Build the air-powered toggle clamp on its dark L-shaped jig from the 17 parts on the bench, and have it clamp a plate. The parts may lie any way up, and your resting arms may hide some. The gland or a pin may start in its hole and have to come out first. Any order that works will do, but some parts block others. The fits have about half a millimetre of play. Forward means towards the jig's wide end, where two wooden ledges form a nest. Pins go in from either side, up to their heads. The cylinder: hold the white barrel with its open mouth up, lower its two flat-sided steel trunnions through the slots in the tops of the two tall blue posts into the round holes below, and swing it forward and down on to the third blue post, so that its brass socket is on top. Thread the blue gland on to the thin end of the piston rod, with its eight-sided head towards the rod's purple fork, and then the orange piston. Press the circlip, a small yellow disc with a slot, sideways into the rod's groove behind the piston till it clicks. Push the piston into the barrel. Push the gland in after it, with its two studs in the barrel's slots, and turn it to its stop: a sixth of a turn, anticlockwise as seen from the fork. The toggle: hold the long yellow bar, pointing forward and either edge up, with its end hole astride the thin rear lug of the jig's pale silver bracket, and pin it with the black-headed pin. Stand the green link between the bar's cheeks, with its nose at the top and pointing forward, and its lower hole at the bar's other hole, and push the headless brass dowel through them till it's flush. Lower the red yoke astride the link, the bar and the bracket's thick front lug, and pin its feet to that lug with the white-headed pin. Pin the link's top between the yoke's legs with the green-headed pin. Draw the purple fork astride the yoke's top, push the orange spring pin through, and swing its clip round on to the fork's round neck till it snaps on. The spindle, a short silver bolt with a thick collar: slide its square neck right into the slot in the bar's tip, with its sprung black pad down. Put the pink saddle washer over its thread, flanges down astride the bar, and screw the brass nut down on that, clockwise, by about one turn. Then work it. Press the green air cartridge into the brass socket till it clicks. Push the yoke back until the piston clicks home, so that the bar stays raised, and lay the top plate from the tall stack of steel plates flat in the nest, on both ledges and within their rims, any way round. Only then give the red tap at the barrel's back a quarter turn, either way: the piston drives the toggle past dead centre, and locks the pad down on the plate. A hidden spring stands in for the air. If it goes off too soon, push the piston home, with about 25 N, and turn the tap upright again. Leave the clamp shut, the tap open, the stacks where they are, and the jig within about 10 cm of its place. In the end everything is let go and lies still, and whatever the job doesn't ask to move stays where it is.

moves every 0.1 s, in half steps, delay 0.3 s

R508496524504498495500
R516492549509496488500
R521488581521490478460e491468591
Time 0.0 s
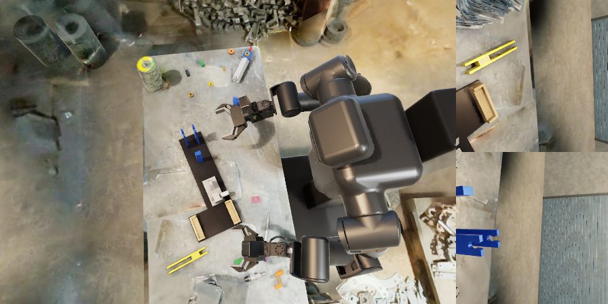C573 R486756357406527477475498597107e623739384 L500757244418557502503500600107e616753242

R525486597531486469460e472462618
R522484600539482464460
R521486591540482462473
R512482586541482464486
R511488577539480464494
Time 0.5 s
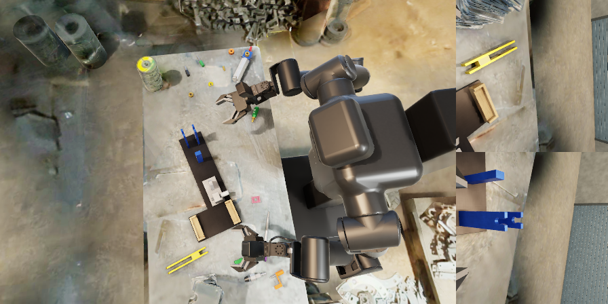C573 R492756373417550474465491593074e619732402 L500757244418557502503500600107e616753242

R507492571537480465500
R509500567535484464500
R512506564533484463500
R513510563533482463500e421380566
R520522572536482460500e422366554
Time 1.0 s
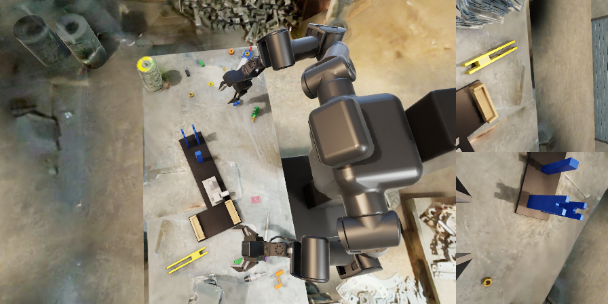C573 R498756393447583485443478580054e596720427 L500757244418557502503500600107e616753242

R521526581540482457500
R526534578536482456500
R529538577535482458500
R534546573531484463500
R534550568526486465500
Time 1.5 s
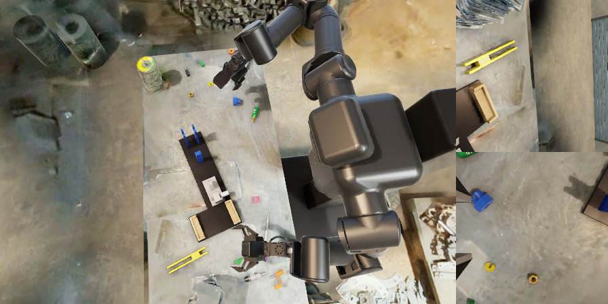C573 R502760409477597505426479564054e577694441 L500757244418557502503500600107e616753242

R539560583526488465500
R542570597529488464500
R544574598523490468500
R542574593518492475500
R533560581513496483500
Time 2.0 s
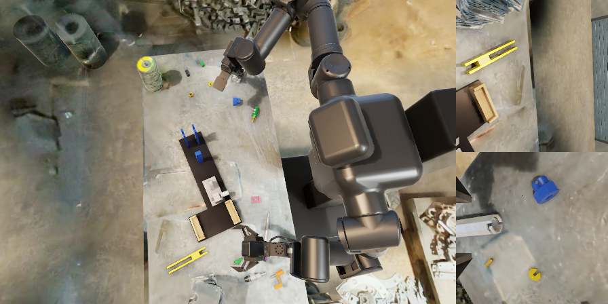C573 R508771432506594534412490546054e565684441 L500757244418557502503500600107e616753242

R527550564509496488500
R519540541505498493500
R514534525
R507518511
R505506504
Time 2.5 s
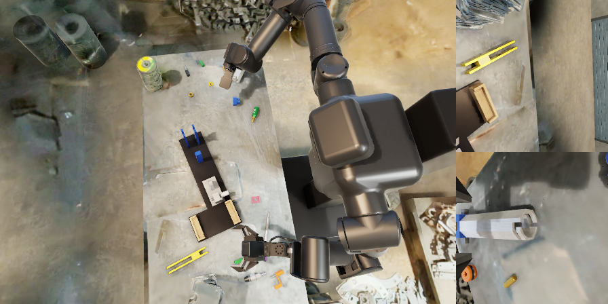C573 R516786452519587546408499540054e563686440 L500757244418557502503500600107e616753242

hold
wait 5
R503518508
R509534516
R512540524
R512542526
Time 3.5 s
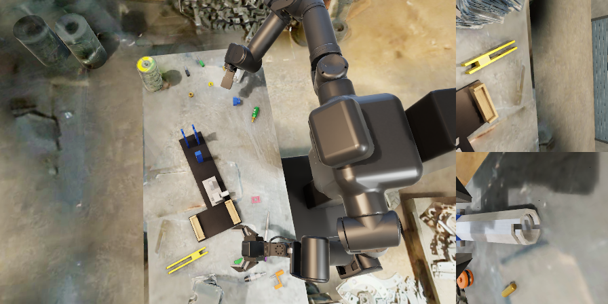C573 R517790454520587546408500540054e561687440 L500757244418557502503500600107e616753242

R511536521
R509528516
R506522513
R506518513
R503510508
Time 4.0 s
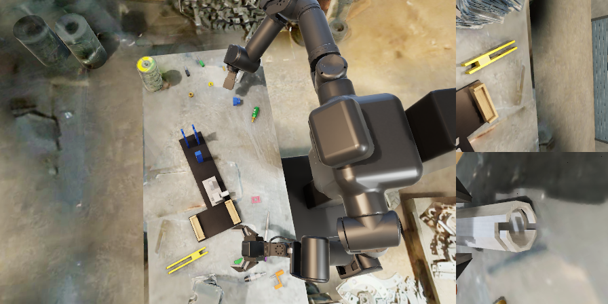C573 R519800459520587546408500540054e558689439 L500757244418557502503500600107e616753242

hold
R500500500502500501460
R500500500502500501460
R501500498500500500460
R501500498500500500463
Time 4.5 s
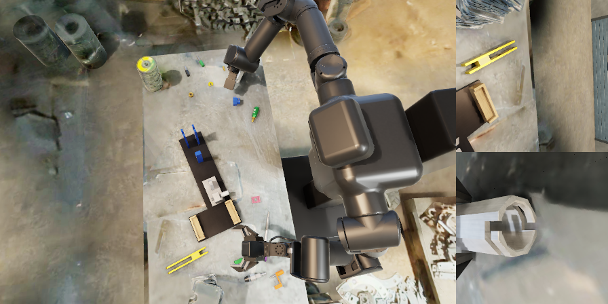C573 R520803461520587546408500540054e557690438 L500757244418557502503500600107e616753242

R501500498500500500463
R501500498500500500463
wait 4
R501474498
R501450498
R489434496499500502490
R480430486497500503490
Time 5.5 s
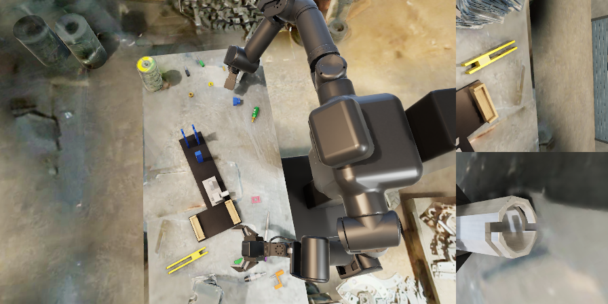C573 R521802461520586546408500540038e557689439 L500757244418557502503500600107e616753242

R454418463492498505490
R441406448488496504490
R425400437483494504490
R423400439481494504490
R418400439479490505490
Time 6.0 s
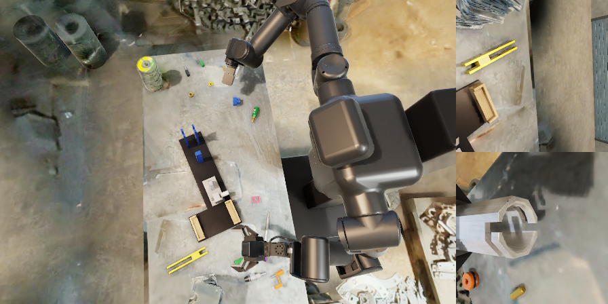C573 R517785455521588543408503538038e566685441 L500757244418557502503500600107e616753242

R417400437476490506490
R416400434474490507490
R414402433472488506490
R415404431468488505490
R415404429466488504490
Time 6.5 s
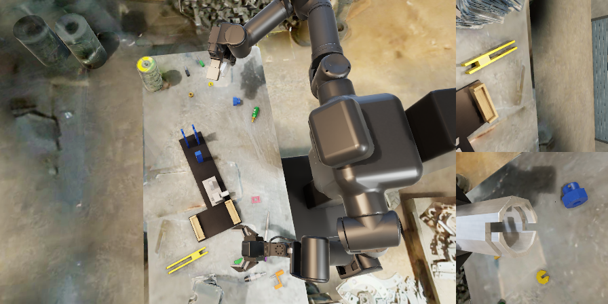C573 R501764439520594528406510531038e566683441 L500757244418557502503500600107e616753242

R418406424462484505490
R419410420456482505490
R425418416451482505490
R429426411449482504490
R440442409447480504490
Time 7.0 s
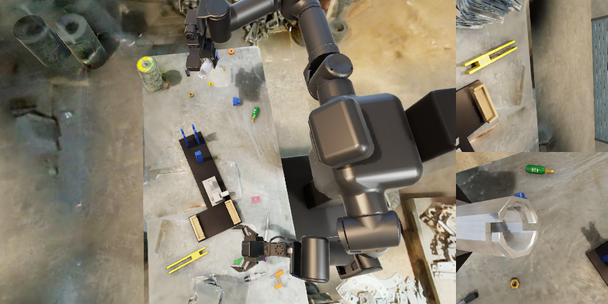C573 R480740416518598495402518512038e553680438 L500757244418557502503500600107e616753242

R449454408445480503490
R464476409444480500490
R474490405446480501490
R485514398446480501490e454518468
R491530389446480501490e450528462
